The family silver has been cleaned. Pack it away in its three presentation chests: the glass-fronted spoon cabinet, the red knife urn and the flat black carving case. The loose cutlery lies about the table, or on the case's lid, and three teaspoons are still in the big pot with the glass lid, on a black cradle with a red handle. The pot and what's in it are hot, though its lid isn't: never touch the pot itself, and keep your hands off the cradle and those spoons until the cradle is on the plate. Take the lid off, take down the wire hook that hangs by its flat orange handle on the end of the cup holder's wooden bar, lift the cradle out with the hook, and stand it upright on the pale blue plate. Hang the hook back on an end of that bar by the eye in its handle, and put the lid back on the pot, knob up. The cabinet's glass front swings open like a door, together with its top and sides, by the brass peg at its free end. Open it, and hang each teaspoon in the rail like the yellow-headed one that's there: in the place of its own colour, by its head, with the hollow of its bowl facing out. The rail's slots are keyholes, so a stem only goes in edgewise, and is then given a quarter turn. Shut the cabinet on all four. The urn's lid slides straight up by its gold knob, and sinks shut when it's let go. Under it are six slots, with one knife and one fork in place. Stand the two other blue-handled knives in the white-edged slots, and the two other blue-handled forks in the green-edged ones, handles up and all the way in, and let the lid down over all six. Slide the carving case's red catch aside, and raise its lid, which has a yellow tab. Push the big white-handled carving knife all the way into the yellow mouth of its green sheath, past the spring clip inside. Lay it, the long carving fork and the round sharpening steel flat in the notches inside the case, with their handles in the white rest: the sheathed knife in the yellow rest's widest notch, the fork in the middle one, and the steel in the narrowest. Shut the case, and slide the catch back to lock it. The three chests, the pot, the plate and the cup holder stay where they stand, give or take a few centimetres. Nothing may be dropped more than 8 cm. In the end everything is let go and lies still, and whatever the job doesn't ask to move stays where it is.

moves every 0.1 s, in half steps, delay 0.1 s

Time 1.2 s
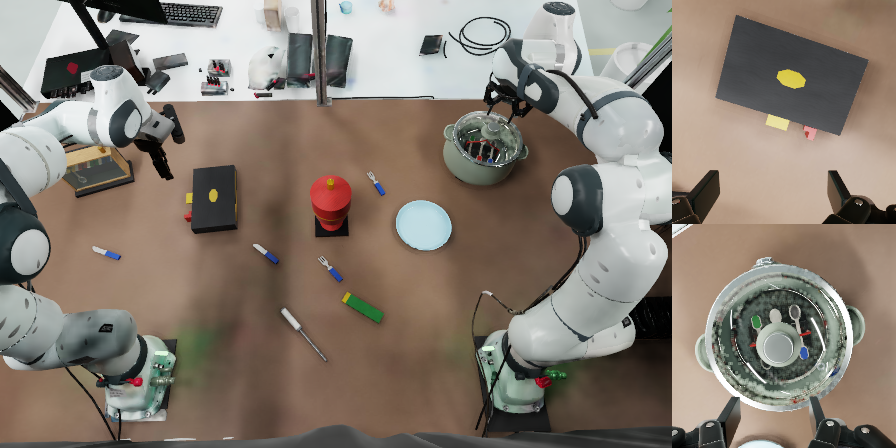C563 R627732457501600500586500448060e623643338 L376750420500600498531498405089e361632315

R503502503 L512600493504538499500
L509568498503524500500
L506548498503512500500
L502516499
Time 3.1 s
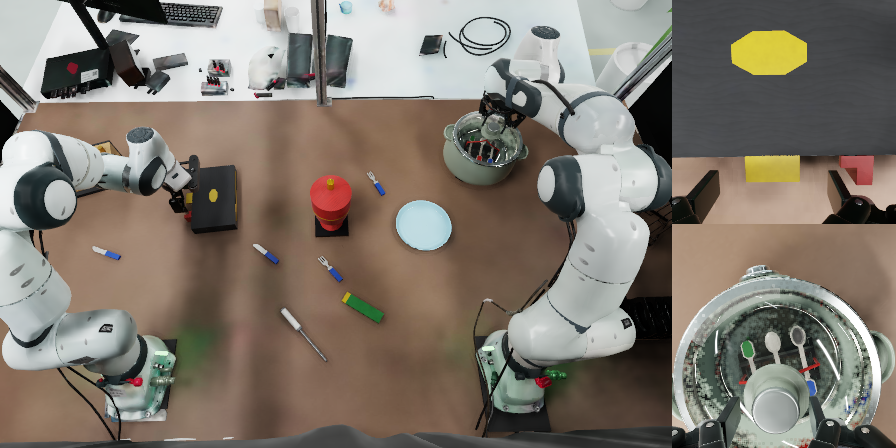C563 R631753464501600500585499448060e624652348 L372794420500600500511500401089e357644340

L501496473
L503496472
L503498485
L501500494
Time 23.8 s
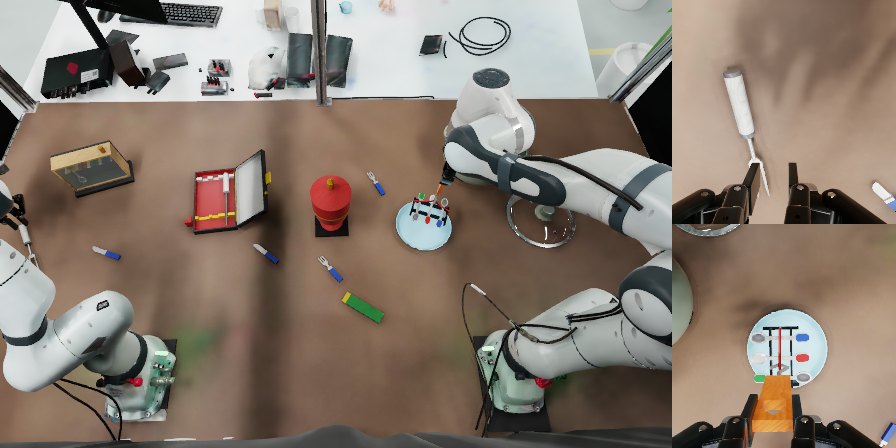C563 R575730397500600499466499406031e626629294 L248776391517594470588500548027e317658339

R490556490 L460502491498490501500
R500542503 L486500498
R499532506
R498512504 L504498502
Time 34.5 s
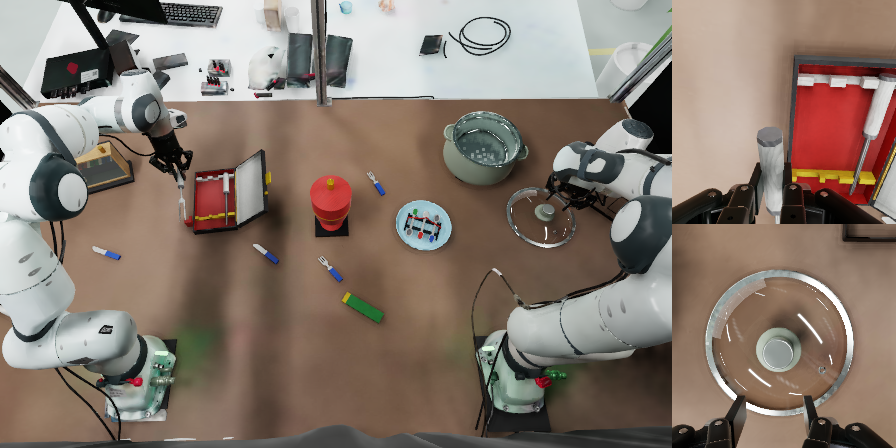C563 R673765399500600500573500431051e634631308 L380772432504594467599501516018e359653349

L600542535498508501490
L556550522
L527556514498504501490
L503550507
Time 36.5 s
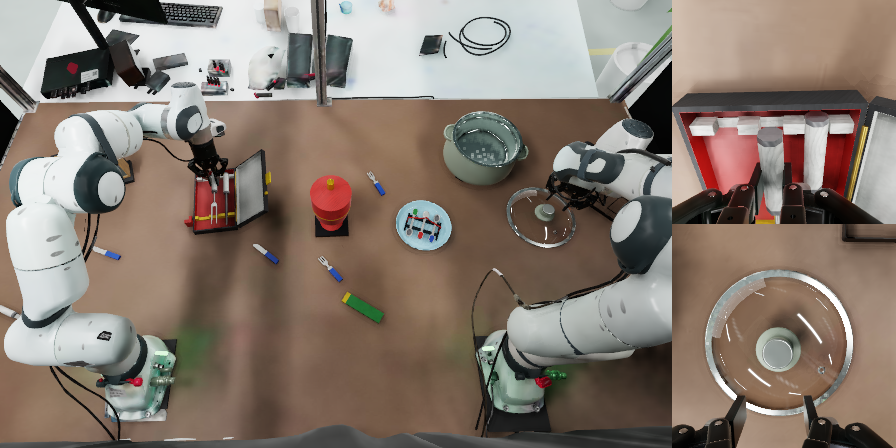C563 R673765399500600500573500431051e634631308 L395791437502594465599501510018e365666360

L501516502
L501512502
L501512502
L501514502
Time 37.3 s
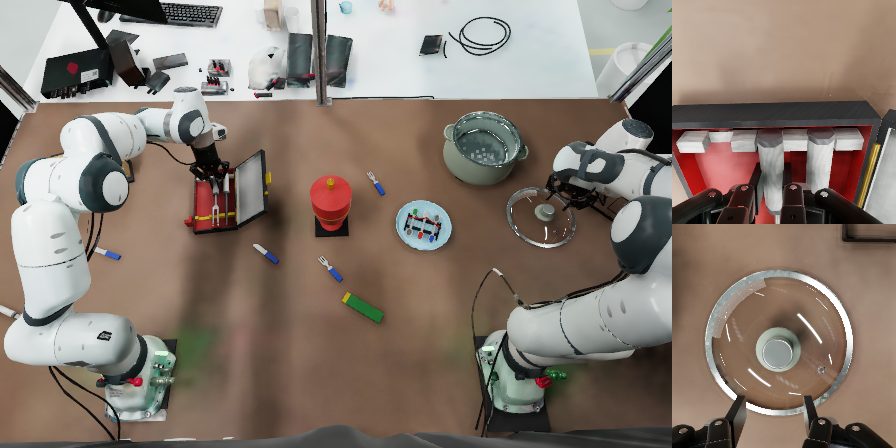C563 R673765399500600500573500431051e634631308 L395795437503593464599501510018e365669362

hold
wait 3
R504516505500500500509 L501502502500500500514
R509532511500500500509 L501502502500500500509
R517566525500498500508 L501502502500498500509
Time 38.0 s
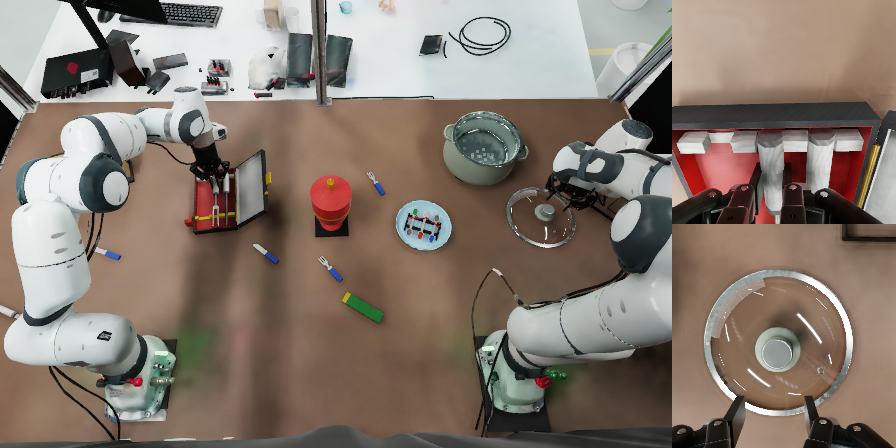C563 R673767399500600500573500431060e634632313 L396795438503593464599501510026e365669362

R525584534
R521578529 L499480498
R512560521 L499464498
R502536509 L490428498501496502500
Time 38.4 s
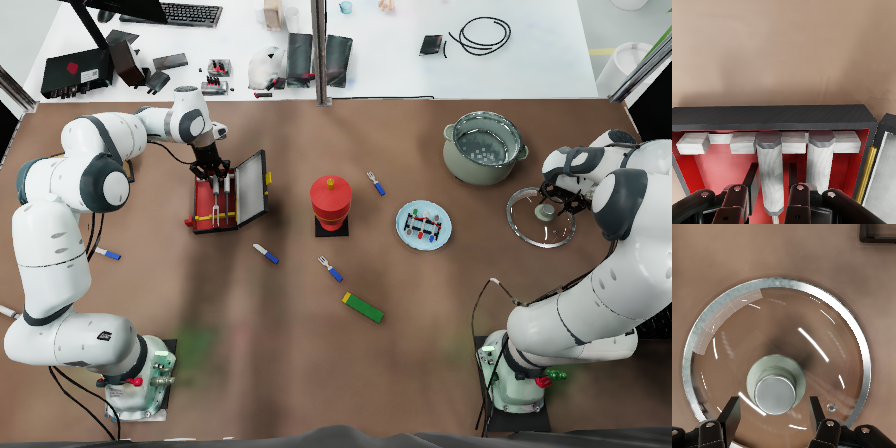C563 R677783404500600499573500432060e635637326 L396792438503594465599501511027e365667360

R503532503 L482410497503490503500
R503520503 L448402496508476509500
R501506504 L419408498510464512500
R500498503 L396424499513458513500
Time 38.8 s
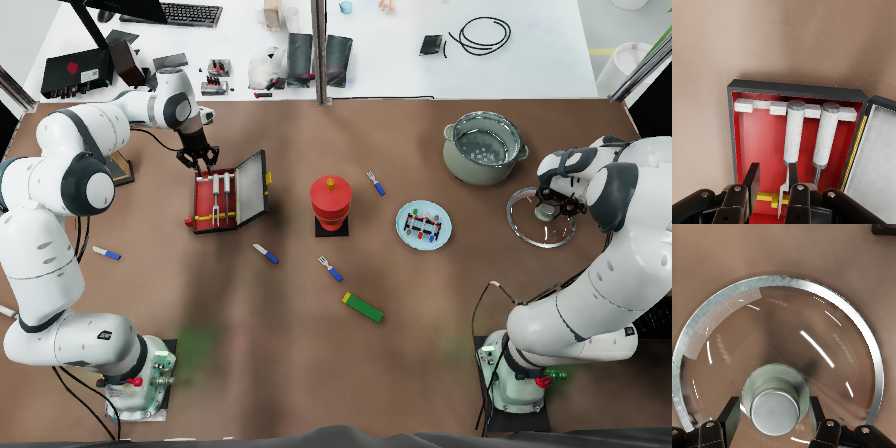C563 R677787404500600500573500432060e636639330 L386772439502595470596507528027e362657353

L390436501513456513500
L388448501514456511500
L387450504514456511500
L383452502515458509500
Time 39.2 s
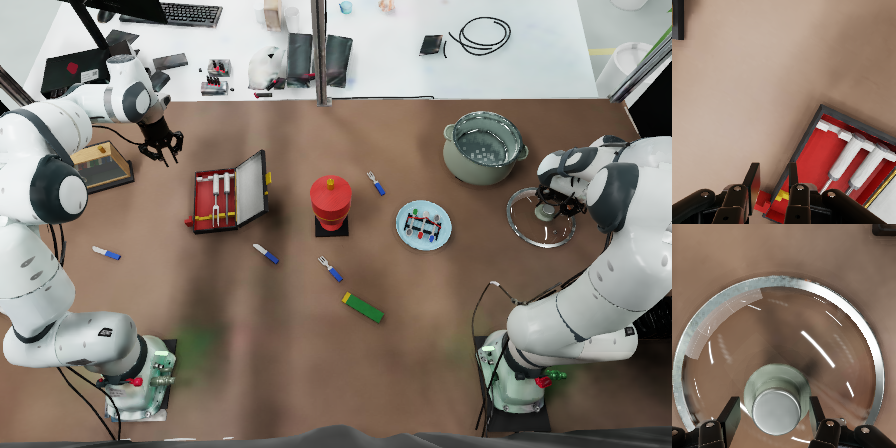C563 R677787404500600500573500432060e636639330 L361759441501598481580510559027e357647342

L382454503513458507500
L379458503512460506500
L379458503512462506500
L381454506511464504500
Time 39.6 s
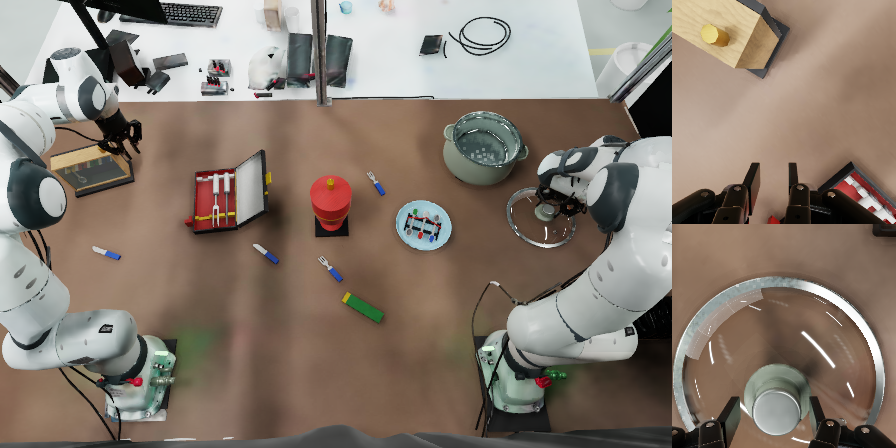C563 R677787404500600500573500432060e636639330 L334749442500600492558507581027e352642336

L381452506511468501500
L394454506508474501500
L409458502506480501500
L444470501503488500500
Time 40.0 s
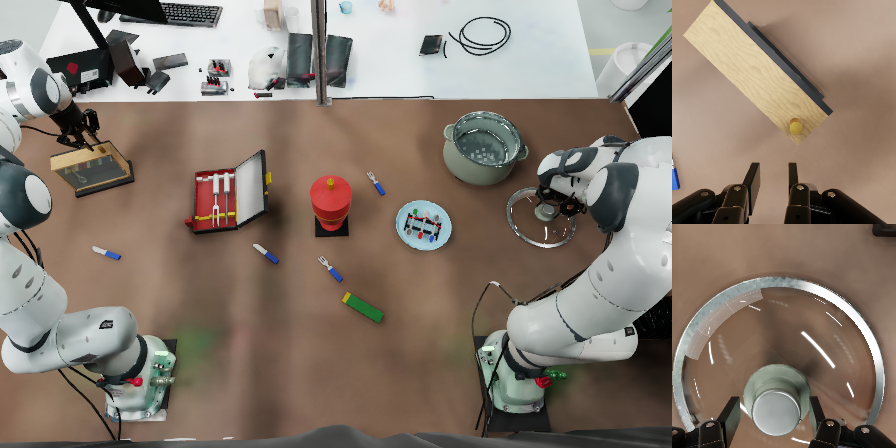C563 R677787404500600500573500432060e636639330 L310740444499600499540501592027e348641333

L463480502502494499500
L486494501
L496498501
hold
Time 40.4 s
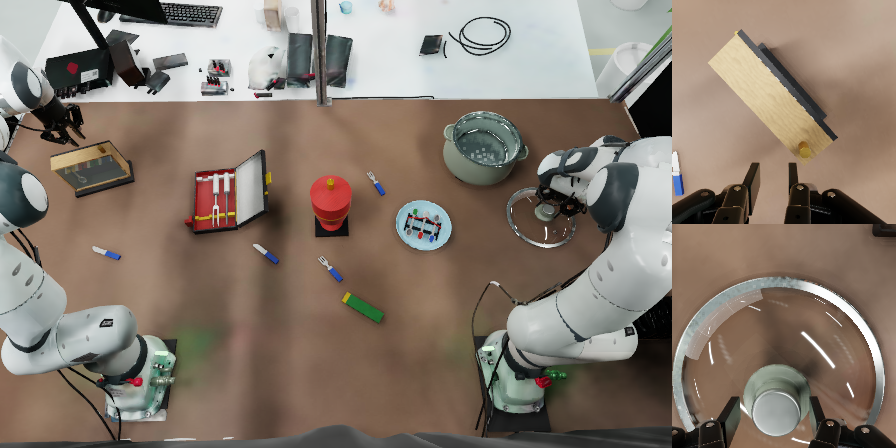C563 R677787404500600500573500432060e636639330 L305737444500600500538500593027e346642334

hold
R500500500499500498460 L505514506499500498515
R500500500499500498460 L508526514500500500515
R500500500500502500460 L515554529500500500512
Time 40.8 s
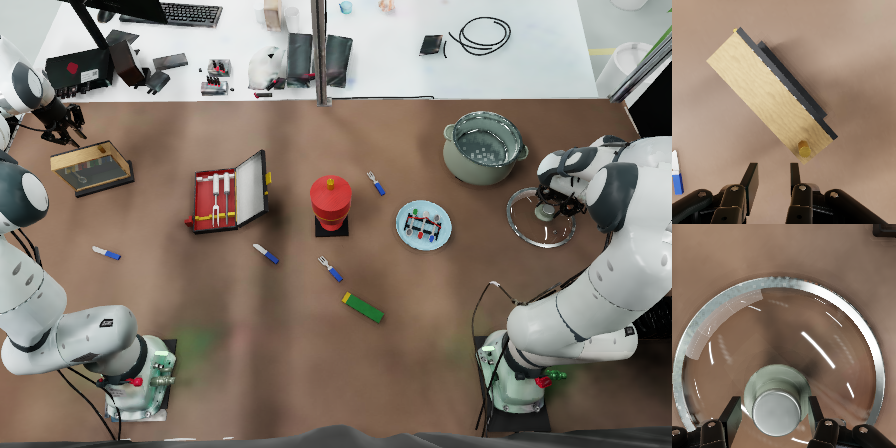C563 R677787404500600500573499432049e635639330 L306740445500600499538501593039e346643336

R500500500500502500460 L522568536
R497486503500500500460 L517570530
R497472503500500500460 L510558522
R496446498500500500460 L502540509
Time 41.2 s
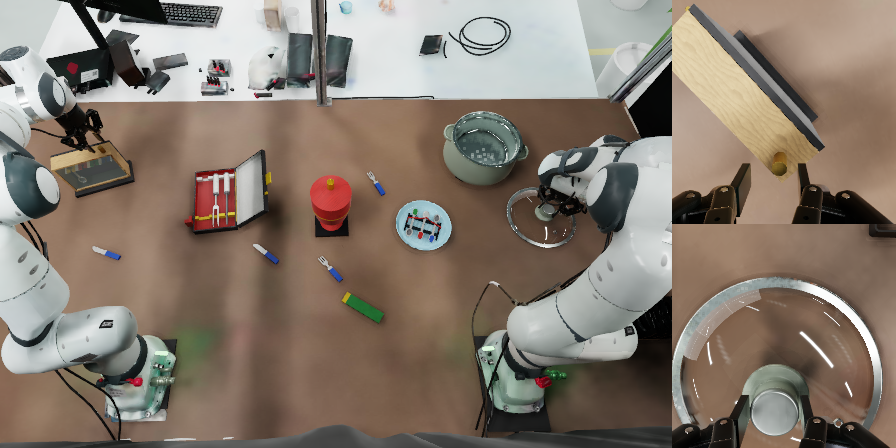C563 R677785405500600500573500432041e635638328 L310754451500600499538501593042e346648342

R498430491500500500460 L501532504
R495408484500498500460 L500518500
R491394479500496500460 L500504500
R476390496500496500460
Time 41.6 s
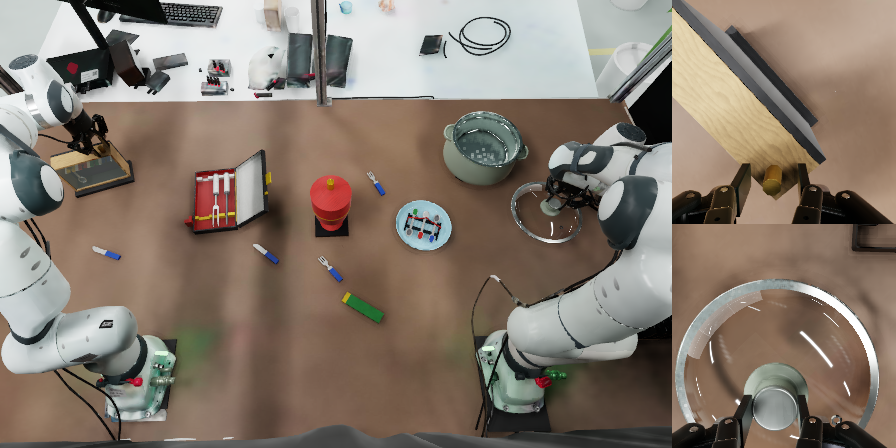C563 R676768402500600500574500433040e634633316 L310758452500600499538501593042e345649344

R469396512499496498490
R453412543499494498490
R445420560499494498490
R439434577500494500490
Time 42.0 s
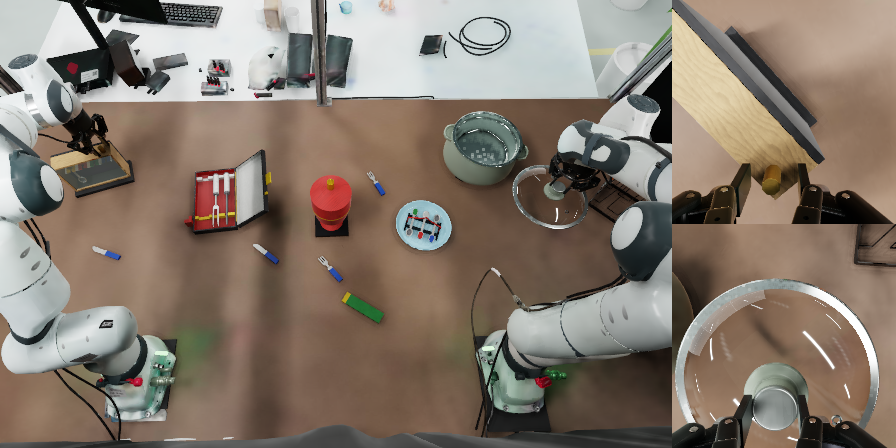C563 R667748410500600500577500436040e632631308 L310758452500600499538501593042e345649344

R437446584500494500490
R437464594499492498490
R436472596499492498490
R437478600498494501490
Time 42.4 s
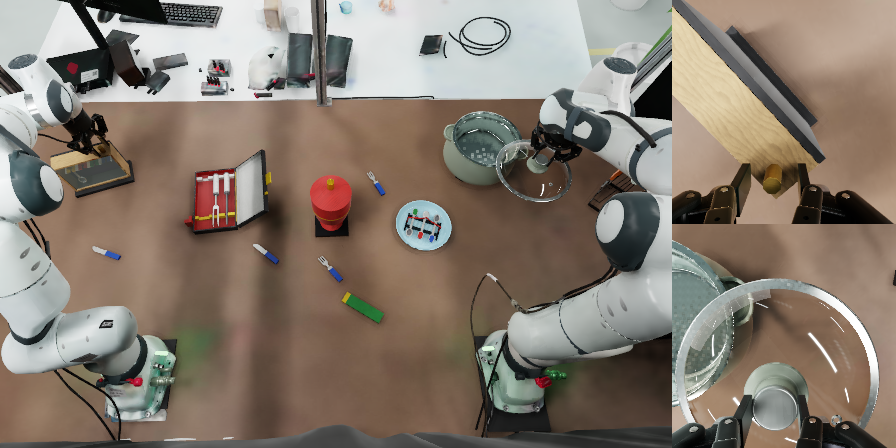C563 R652741429501600500581500441040e629634318 L310758452500600499538501593042e345649344

R440482600498494501490
R441490602500494500490
R436496603500494500490
R445504591
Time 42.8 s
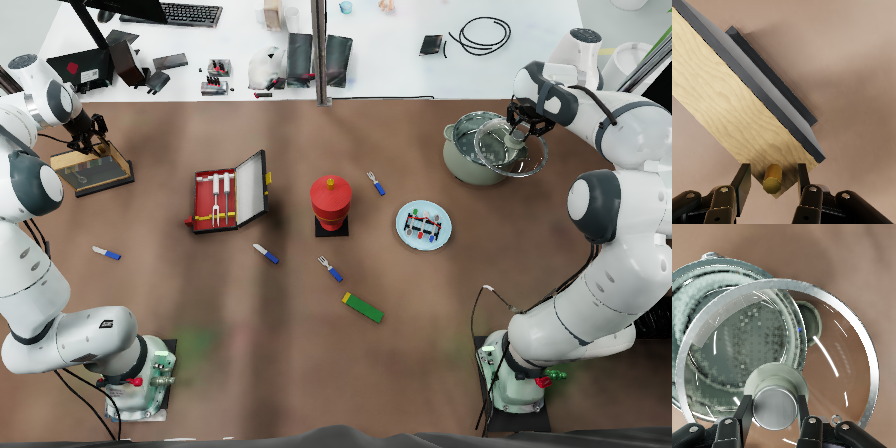C563 R638740450500600501584500446040e626641334 L310758452500600499538501593042e345649344

R456506582499496498490
R474514557
R482518535
R496524511
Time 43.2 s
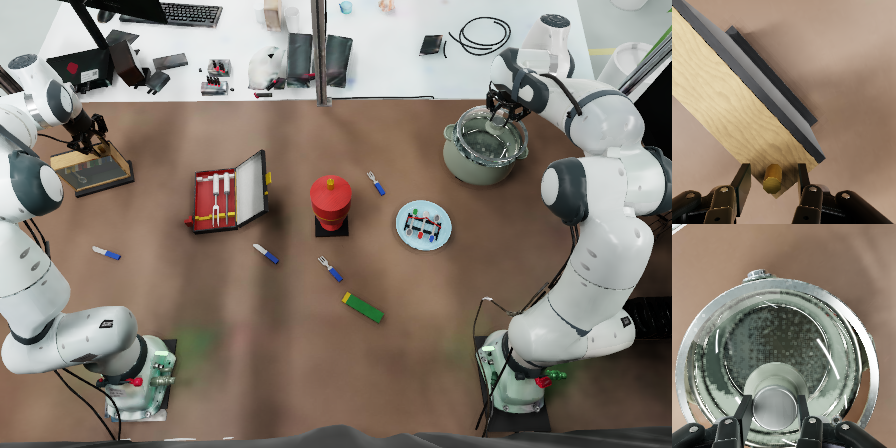C563 R631745463501600500585499447040e623649345 L310758452500600499538501593042e345649344

R501524504
R503512500
hold
R501488502
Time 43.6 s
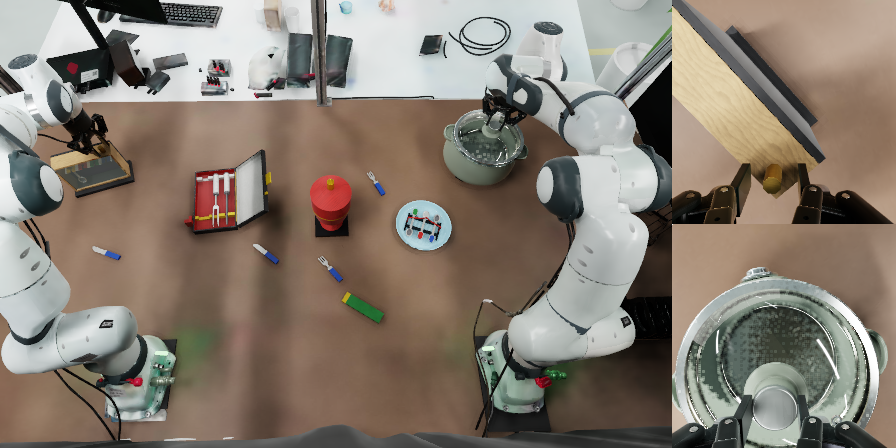C563 R631749463501600500585499447040e623651347 L310758452500600499538501593042e345649344

R500490500
R502496499
hold
hold
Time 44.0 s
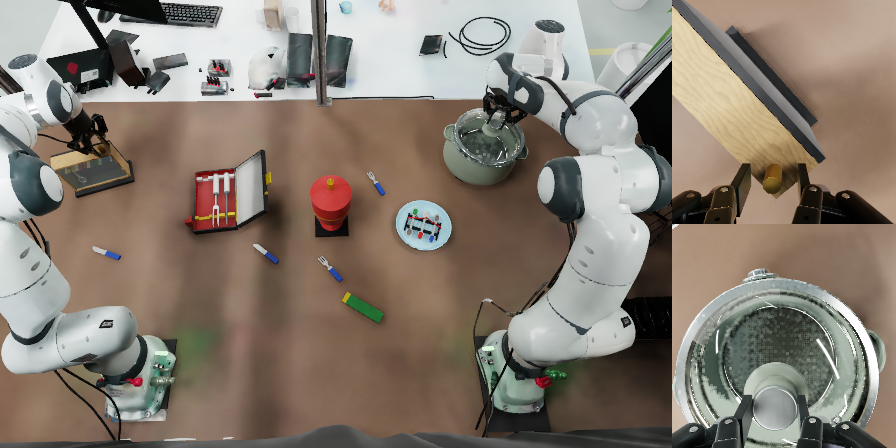C563 R631748463500600500585500447040e623650347 L310758452500600499538501593042e345649344

hold
hold
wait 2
R500508500 L500500500500500500460
R498518501 L500500500500500500460
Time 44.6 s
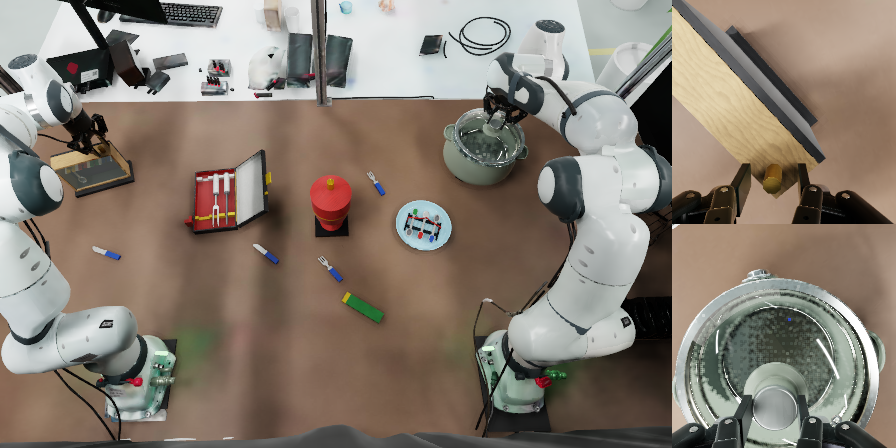C563 R631748463500600500585500447040e623651347 L310758452500600499538501593039e345649344

R498524501 L500500500500500500462
R498522501 L500500500500500500471
R500510500 L501500489500510500480
R500504500 L502500478500518500486
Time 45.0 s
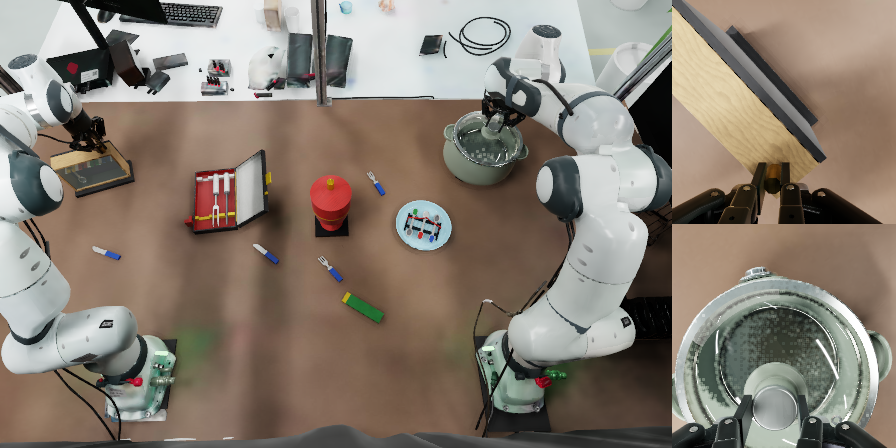C563 R631751464501600500585499447040e623651348 L310758451500600499540501592015e345648342

R500504500 L500500456500530500486
R500504500 L499500442501540502486
R500504500 L493500431501546502490
R500504500 L488498430501546502490
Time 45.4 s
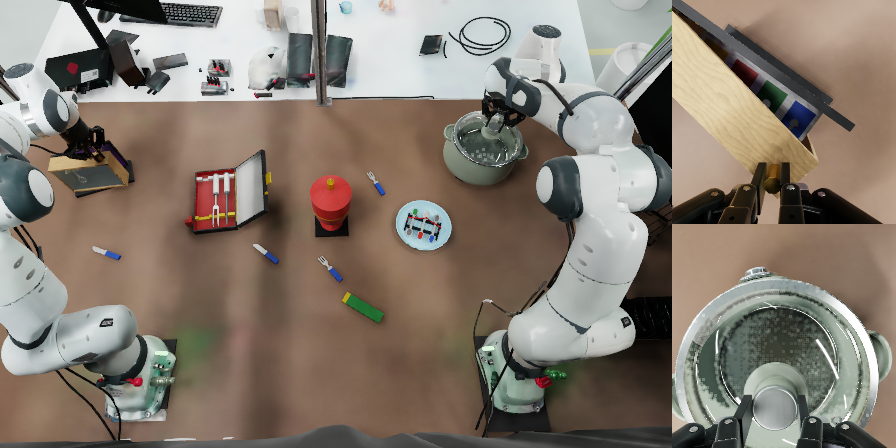C563 R631751464501600500585499447040e623651348 L310758439499600499564501577015e346643336

R500504500 L480498434502544499490
R500504500 L476498435502544499490
R500504500 L468498438502546499490
L464498439500546500490
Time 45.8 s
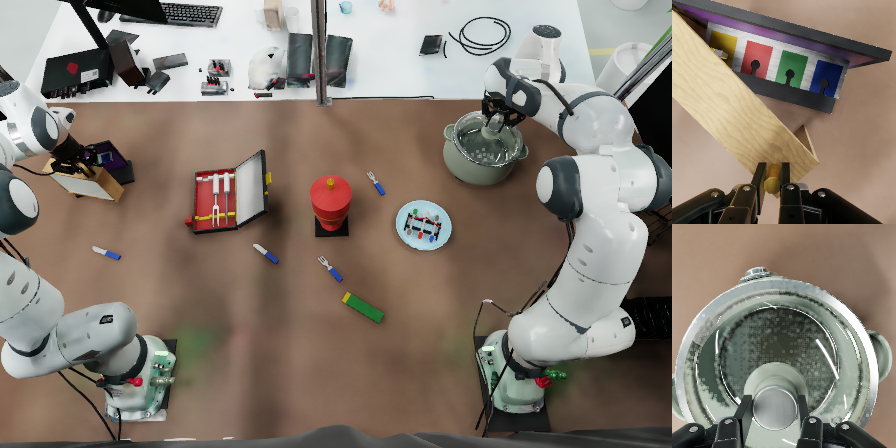C563 R631751464501600500585499447040e623651348 L305758425500600499586501550015e346638327

L458498444500544500490
L454498450500544500490
L448498452502546499490
L444498456503546500490
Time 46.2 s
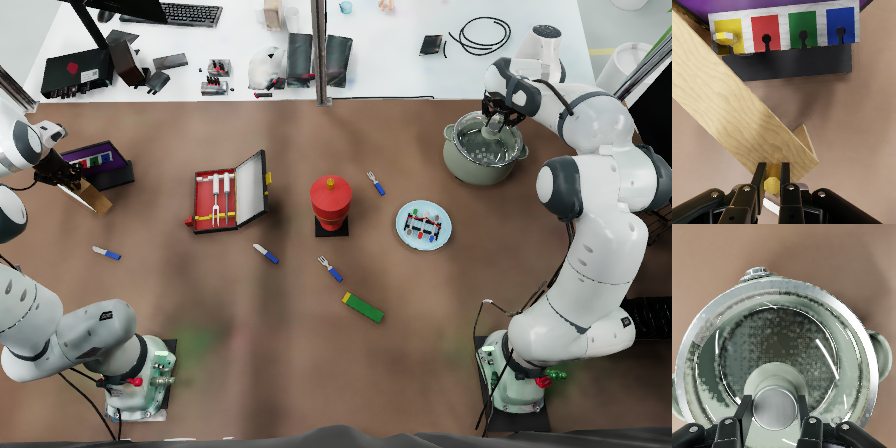C563 R631751464501600500585499447040e623651348 L296758414500600499598501517015e345636321

L440498464503544500490
L438496468500544500490
L435496473500544500490
L432496480500544500490
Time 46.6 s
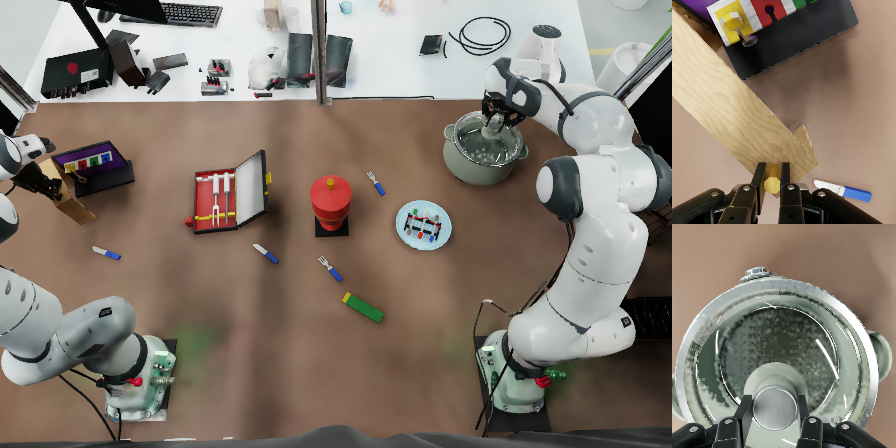C563 R631751464501600500585499447040e623651348 L283758406499600500599501483015e342635319

L432498488500544500490
L431496494499542498490
L448496499500532497490
L463498502502522499490
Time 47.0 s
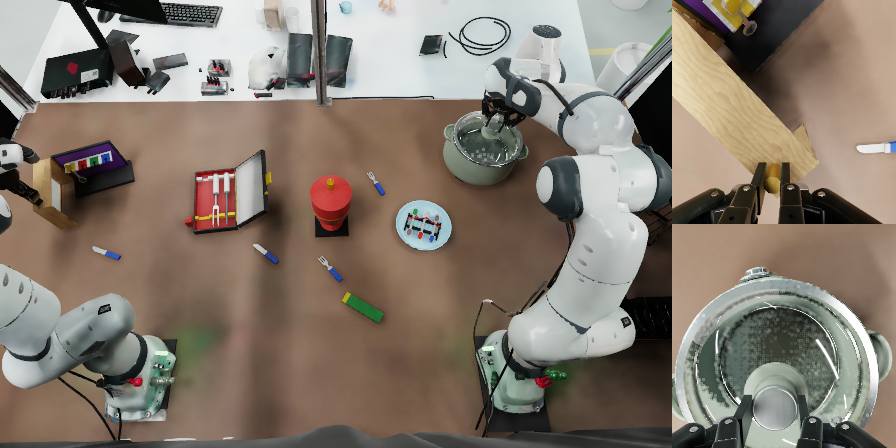C563 R631751464501600500585499447040e623651348 L270758403500600499589500454015e338637320

L481498502500510500490
L493498503
L498498504
L497498503
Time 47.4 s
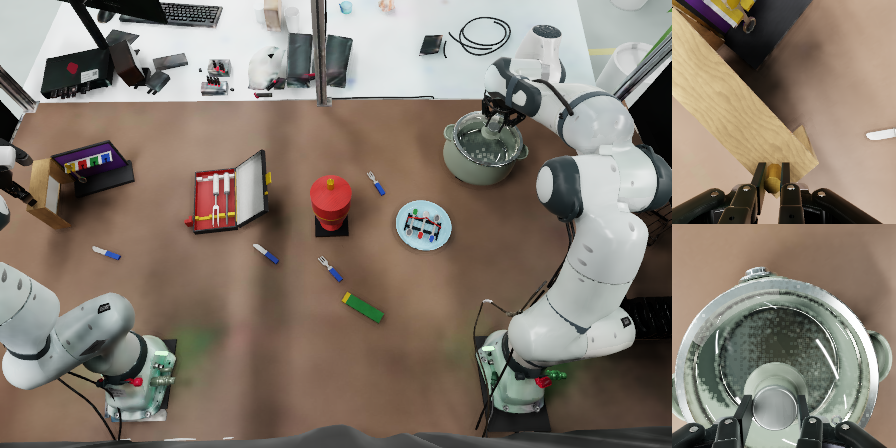C563 R631751464501600500585499447040e623651348 L269758403500600499587500451015e337638321

L497498503
L497498503
L497498503
hold
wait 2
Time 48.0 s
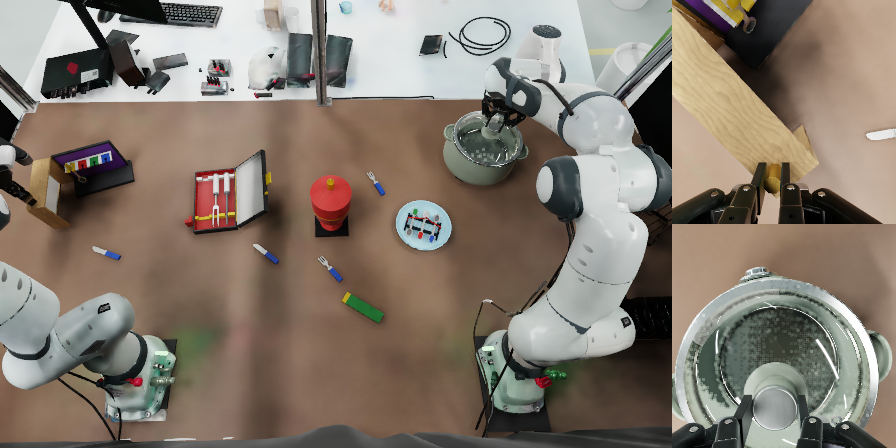C563 R631751464501600500585499447040e623651348 L268758404500600499587500451015e337638322

hold
R500504500500498500520 L498500501501500502526
R500504500500498500520 L498500501501500502526
R500504500500498500520 L500500500500500500525
R499502498498500501514 L506504495499500498516
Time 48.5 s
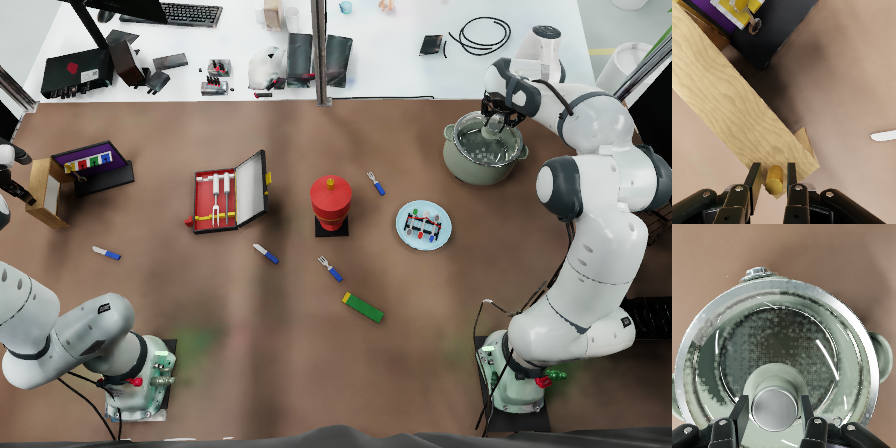C563 R631752464501600500585499448055e623651348 L268757404499600500587501451033e337638321

R499478498498500501505 L504484499500500500507
R500462500 L503466500
R490442485501492502500 L501444494500506497500
R481438469500484500500 L498438488499510496500
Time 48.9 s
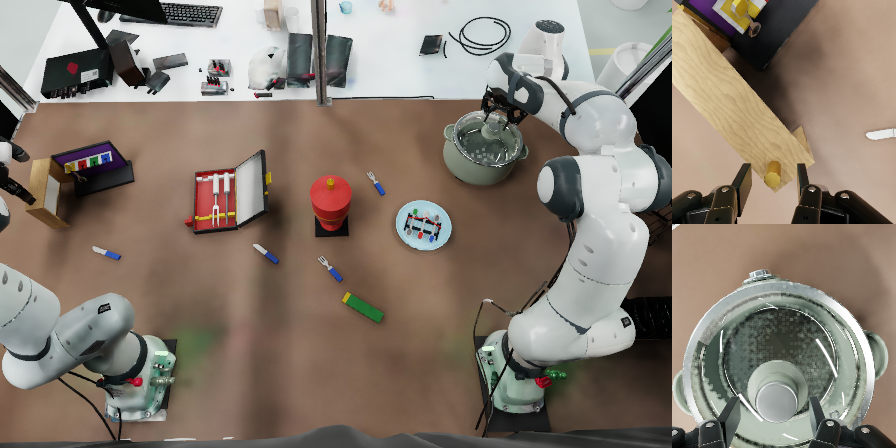C563 R631745463500600500586501450060e623649345 L268751404499600500586501449041e338637319

R457458434500472500500 L489458460496530488500
R440482410501462502500 L483480437495550484500
R428510391504458502500 L470514419498556478500
R428516388504456502500 L469530414500560477500
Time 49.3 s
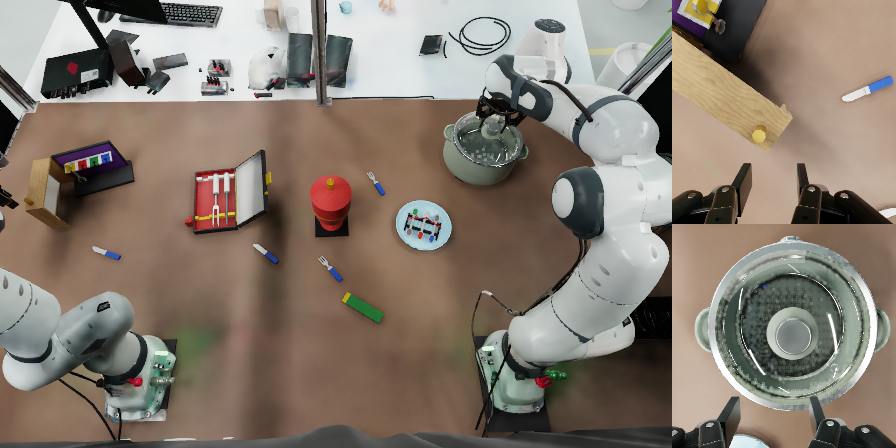C563 R619740447498600501597502474060e622640331 L264745392508600496565491425041e337636316

R427526387503458500500 L471548413501560476500
R428530391503460500500 L468552413503558475500
R429534390504462502500 L468554410506554475500
R426532390504462502500 L466556407508552475500
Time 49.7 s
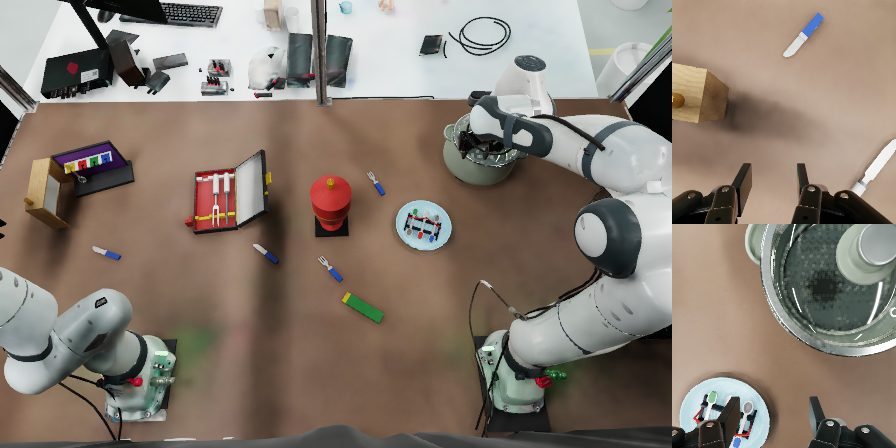C563 R603745423497600502600503505060e622632313 L257756371523597490524484404041e330638316

R425534388504464502500 L466560407510552477500
R424536389504464502500 L465564405510550477500
R426538393504464502500 L463564404510546477500
R426540393504466502500 L462562399510544477500
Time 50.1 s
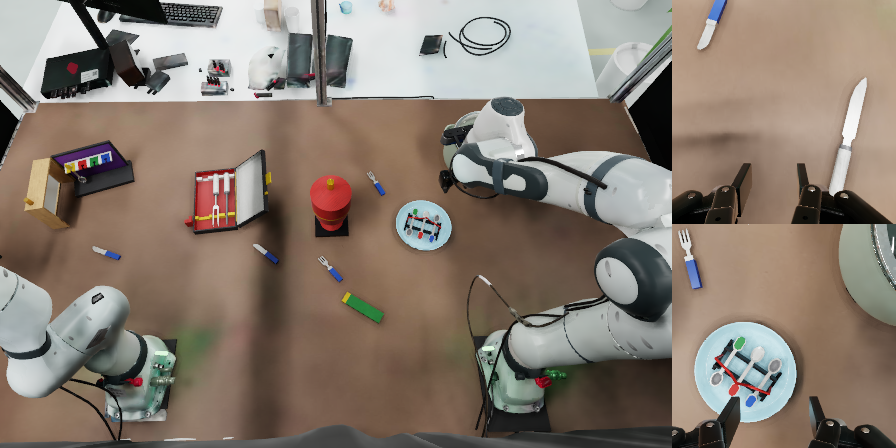C563 R586753400495600503594504533060e623629299 L250769350535593485484490402041e319643314

R425540391504468502500 L464552408511534481500
R424540389504468502500 L462546408512536483500e382564302
R425538391504470502500 L458540413514530486500e396570311
R425538391503470500500 L451530424515524490500e415570325
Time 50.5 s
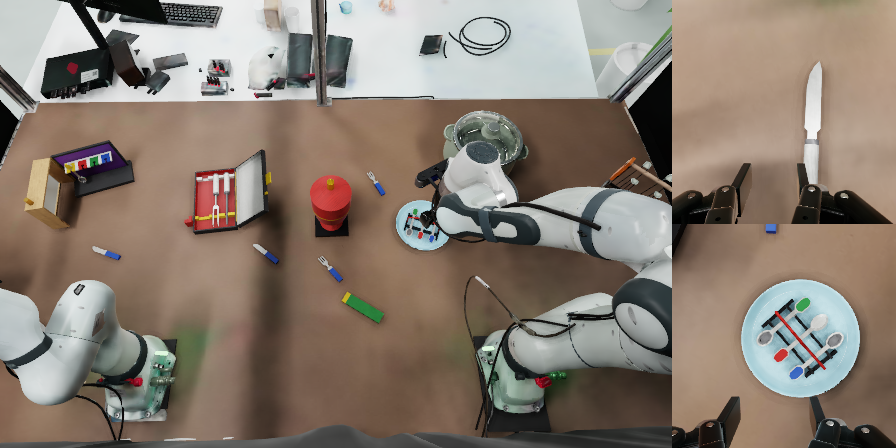C563 R570761377494600504583503555060e623629290 L248779337542588480468494405041e306650300

R425538391503470500500 L457506450513514497500e447554358
R425540391504472502500 L473492476508506501500e473534403
R425538391504476502500 L494494499
R425538391503476500500 L510502515
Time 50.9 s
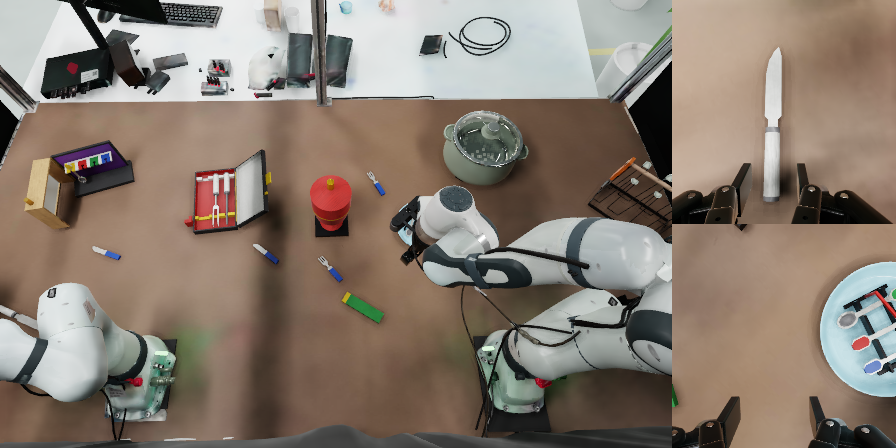C563 R554770354493600505569501572060e622629287 L243780330543589484463501407041e297658281

R421538392503476500500 L502498509
R422538394501480502500 L498498494e491520463
R432534403501484502500 L499500496e488526453
R438526414503486500500
